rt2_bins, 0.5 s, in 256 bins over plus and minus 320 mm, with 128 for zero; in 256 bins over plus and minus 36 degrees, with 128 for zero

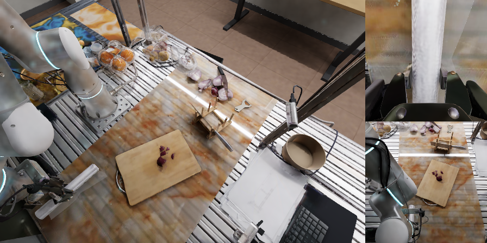R 261 -341 42, 0 8 -100, 100 4 0, 40. Camera 658 -83 790, -31 34 -89, 75 67 0

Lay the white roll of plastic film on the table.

0 128 128 125 128 128 128 202
